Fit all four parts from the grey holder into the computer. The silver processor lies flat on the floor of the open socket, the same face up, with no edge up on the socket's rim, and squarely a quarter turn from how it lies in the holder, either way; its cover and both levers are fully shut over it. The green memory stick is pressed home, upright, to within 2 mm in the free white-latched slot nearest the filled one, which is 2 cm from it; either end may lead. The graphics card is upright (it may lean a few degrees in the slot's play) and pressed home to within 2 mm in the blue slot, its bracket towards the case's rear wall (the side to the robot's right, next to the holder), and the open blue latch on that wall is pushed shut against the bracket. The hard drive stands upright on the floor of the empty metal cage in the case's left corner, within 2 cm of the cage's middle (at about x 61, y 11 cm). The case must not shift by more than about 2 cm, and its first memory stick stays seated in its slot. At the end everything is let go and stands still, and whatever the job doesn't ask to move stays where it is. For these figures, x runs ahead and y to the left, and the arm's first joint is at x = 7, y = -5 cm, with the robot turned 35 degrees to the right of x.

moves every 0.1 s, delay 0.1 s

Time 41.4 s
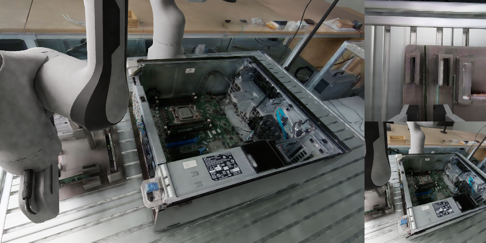C548 R447611293500600500459500591014e476478369

R500507500
R500505499
hold
hold
hold
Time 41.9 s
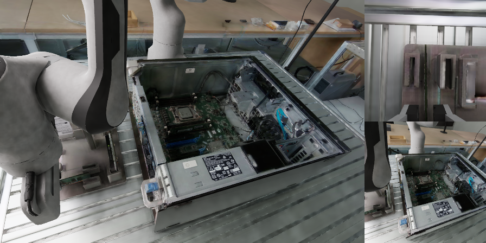C548 R447613293500600500459500591014e476479368

hold
R500501500500500500485
R500501500500500500485
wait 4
R500486500
R500472500
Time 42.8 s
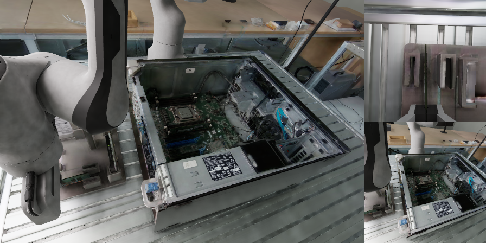C548 R447613293500600500459500591001e476478369

R500450501
R501441503
R502440503
R502442503
R507444506
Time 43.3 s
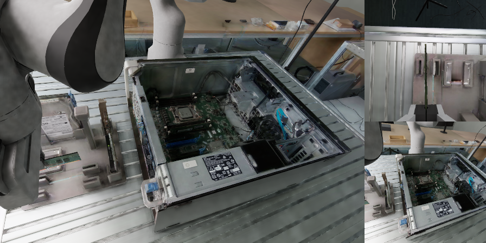C548 R447587293499600500459500591001e481466381

R512443509
R523452516
R530460521
R533477524500501499499
R530486522
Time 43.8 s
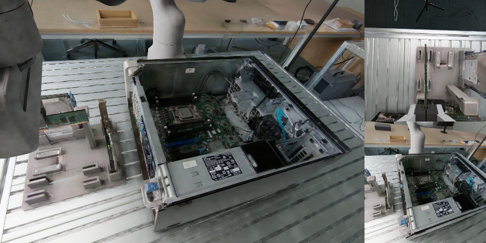C548 R456563299499600500459500591001e489456399

R528492521
R529494520500501500499
R530496522
R530499523500501500499
R530500522
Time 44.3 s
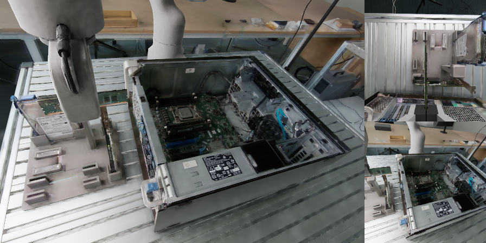C548 R471559310499600501461499592001e496453412

R530500521499501500499
R530500521
R530501522500501499499
R530500522500502499499
R530500522
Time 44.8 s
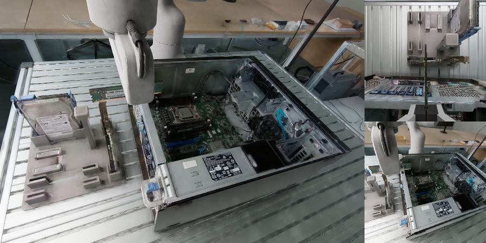C548 R486560320500600500462500593001e501452424

R530500522
R530500522
R529500522500501500499
R529502522
R529503522500501500499
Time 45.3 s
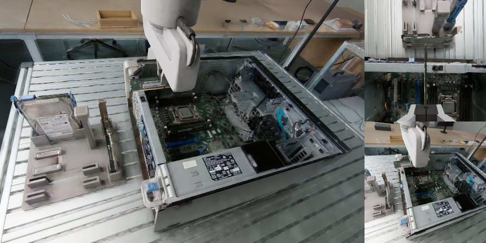C548 R501560331500600500463499593001e505453435

R529504522
R527510520499502499499
R525517519
R523521518
R518526513
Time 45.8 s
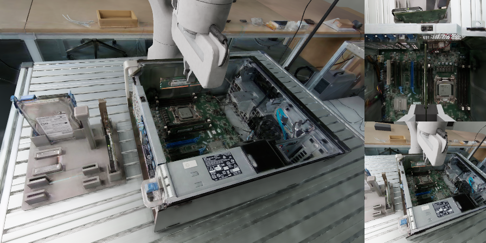C548 R515565341500600500465500594001e506454442

R514530509500501499499
R510535507
R507534505501500498499
R505534503
R502535501500501498499
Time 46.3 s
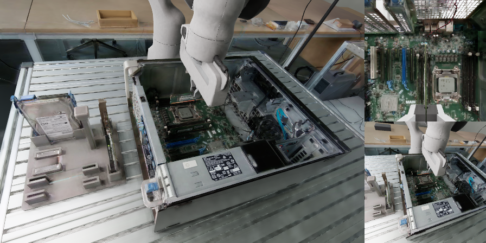C548 R521581346502600501466499594001e506452431

R501521500
R501517501
R501515501
R501522502
R499516501
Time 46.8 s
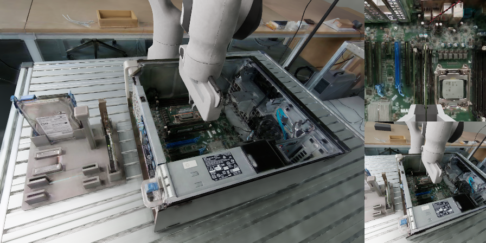C548 R522593347503600501467500594001e506452415

R499509500
R500507500
R500510500500500499499
R500509500
R499507500
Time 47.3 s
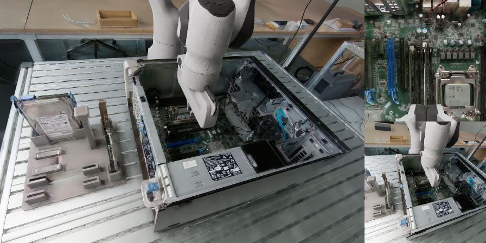C548 R522599347504600501467500594001e505454405

R499506500
R499508500
R499506500
R499502500
hold
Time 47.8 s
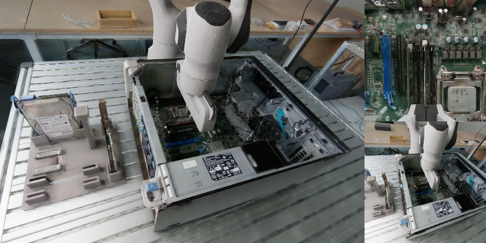C548 R522603347504600501467500594001e504456400

hold
hold
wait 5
R500503500
R499506500
R499507500500500499499
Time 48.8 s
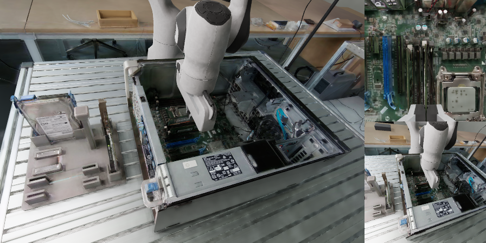C548 R522603347504600501467500594001e504456400

R500507499
R501504498
R502503497
R501503497
R501503497
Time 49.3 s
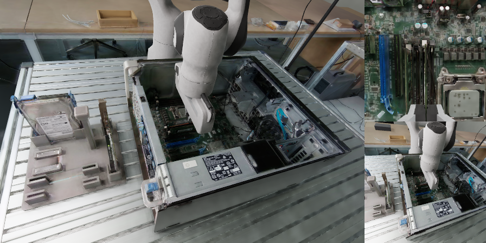C548 R522605347505600501466500594001e503457397

R499503498
R498502498500500501499
R498503498500500502499
R499503498499500503499
R499503498
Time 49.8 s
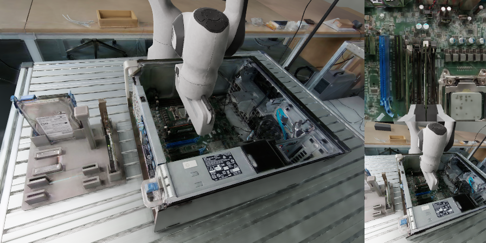C548 R522606346503600501466500594001e504457395

R498502499499500502499
R498502499
R498502500499501502499
R498503501499501502499
R498503501
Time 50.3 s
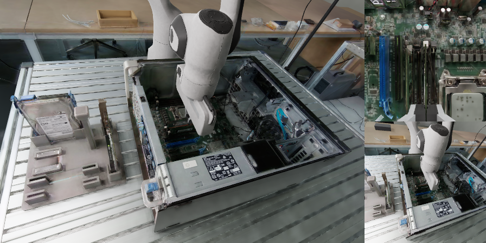C548 R522606346500600500466500594001e505457395

R498503500500500501499
R498503500
R499504500
R499504499
R499503499
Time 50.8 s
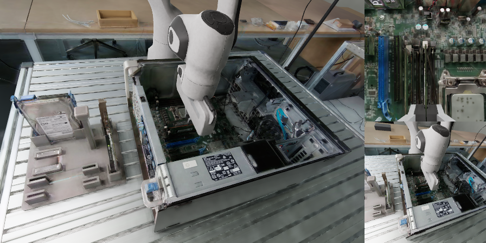C548 R522607346499600500466500594001e505458394

R499502500
hold
hold
hold
hold
hold
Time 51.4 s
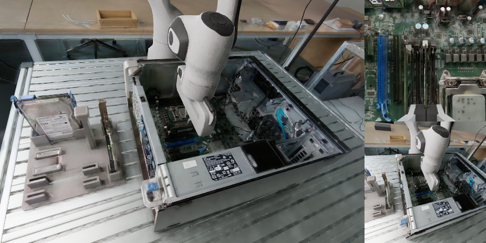C548 R522607346499600500466500594001e506458394

hold
R499498499
R499496499500500499499
R498496498
R497497497
R498499497
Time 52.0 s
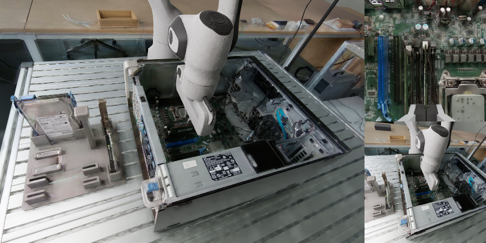C548 R522607346500600500466500594001e505458394

R498500497500500501499
R499500497499500502499
R499500497
R499500499499500502499
R499500500499500502499
